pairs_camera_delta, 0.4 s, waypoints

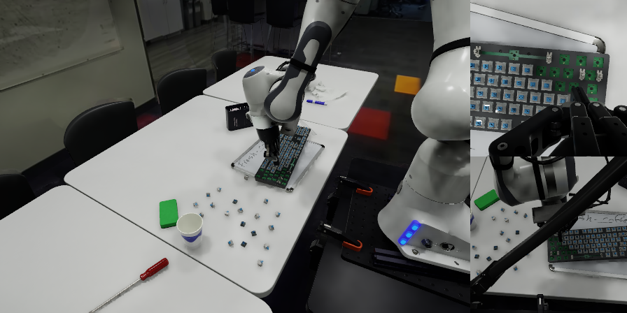R 150 20 960, 29 79 54, -35 61 -71, 2. Camera 689, -2 -80 -60

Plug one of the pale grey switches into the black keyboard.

position x=+33 y=-8 z=+20 rotation rx=+0.2 ry=+7.1 rz=-3.3 grip=-2
